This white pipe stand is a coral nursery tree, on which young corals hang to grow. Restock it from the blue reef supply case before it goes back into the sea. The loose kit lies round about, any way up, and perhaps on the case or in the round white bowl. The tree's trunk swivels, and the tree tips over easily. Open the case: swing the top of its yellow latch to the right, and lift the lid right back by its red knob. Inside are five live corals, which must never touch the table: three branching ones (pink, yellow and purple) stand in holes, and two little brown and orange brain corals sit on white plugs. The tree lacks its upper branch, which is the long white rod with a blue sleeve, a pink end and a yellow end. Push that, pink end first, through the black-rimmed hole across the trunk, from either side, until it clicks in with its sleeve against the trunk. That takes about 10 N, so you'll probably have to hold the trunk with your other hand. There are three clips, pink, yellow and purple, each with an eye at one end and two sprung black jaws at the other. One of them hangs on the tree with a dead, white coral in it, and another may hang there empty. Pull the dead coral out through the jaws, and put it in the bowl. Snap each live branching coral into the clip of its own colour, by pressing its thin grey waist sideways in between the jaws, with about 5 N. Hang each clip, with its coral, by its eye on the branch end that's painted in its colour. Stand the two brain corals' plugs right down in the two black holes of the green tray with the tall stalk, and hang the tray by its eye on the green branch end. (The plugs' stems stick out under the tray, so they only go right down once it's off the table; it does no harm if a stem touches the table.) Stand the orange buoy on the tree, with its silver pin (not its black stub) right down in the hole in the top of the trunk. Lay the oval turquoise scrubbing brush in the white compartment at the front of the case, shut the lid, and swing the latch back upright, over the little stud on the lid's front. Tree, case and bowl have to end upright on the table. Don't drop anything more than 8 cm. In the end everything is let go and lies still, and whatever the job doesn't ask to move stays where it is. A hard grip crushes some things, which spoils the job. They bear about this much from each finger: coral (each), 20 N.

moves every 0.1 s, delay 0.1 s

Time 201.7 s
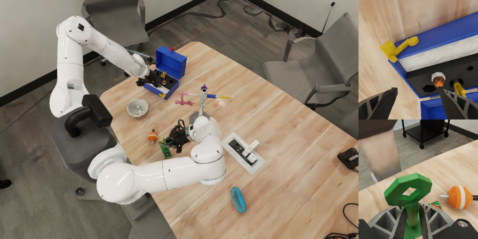C560 R480759360421560494495505600014e524668305 L471760466541587527445500583049e397642432

L500500513500495500500
L500500509500496500500
L501500508500497499500
L501501506500497499500
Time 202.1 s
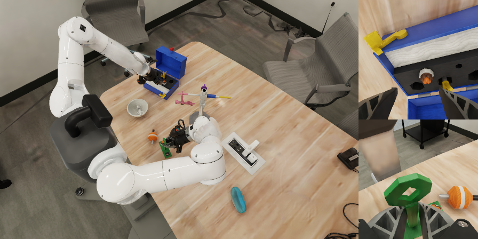C560 R480759360421560494495505600014e524668305 L471760471539587530439500579049e398643433

L501500506
L501500505500498500500
L501500506499497500500
L501500504
